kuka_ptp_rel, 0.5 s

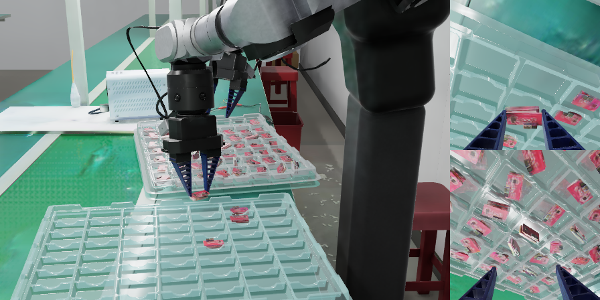R joints -26 -53 26 -129 -55 87 93, 315 -154 112, 16 20 -97, -80 60 -1, 58. L joints -67 48 -72 -94 69 85 83, 348 191 46, -3 13 -99, -83 -55 -4, 36. Camera 283 1198 464, 1 -95 -32, -100 -1 0

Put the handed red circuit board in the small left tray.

R: GRIP(58.4)
L: PTP_REL {A1 2.60, A2 6.39, A3 -1.20, A4 -7.01, A5 -3.29, A6 0.91, A7 16.63}
L: GRIP(25.7)
